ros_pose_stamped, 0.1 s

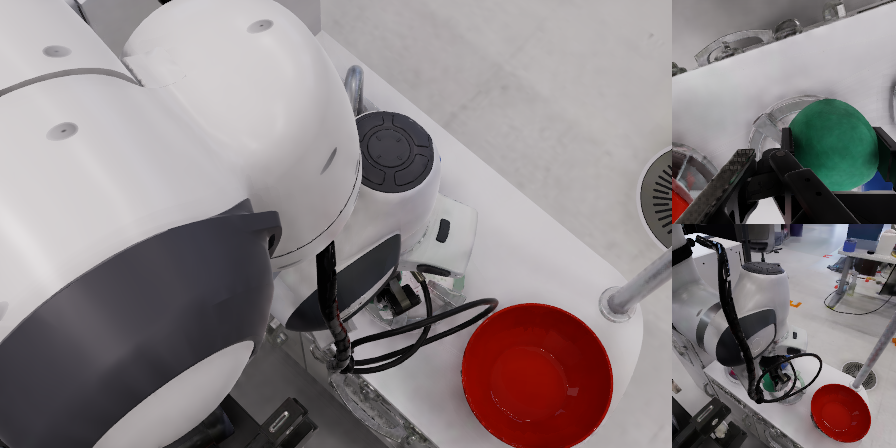R 538 -30 91, 0 2 -100, 24 97 2, 56. Camera 322 -206 1036, 23 24 -94, 72 -69 0
pose: {position: {x: 0.5377, y: -0.0301, z: 0.0906}, orientation: {x: -0.122, y: -0.993, z: -0.010, w: 0.002}}
gripper: {position: 0.0560}

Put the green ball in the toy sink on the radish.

pose: {position: {x: 0.5404, y: -0.0029, z: 0.0879}, orientation: {x: 0.005, y: -1.000, z: -0.022, w: -0.003}}
gripper: {position: 0.0160}
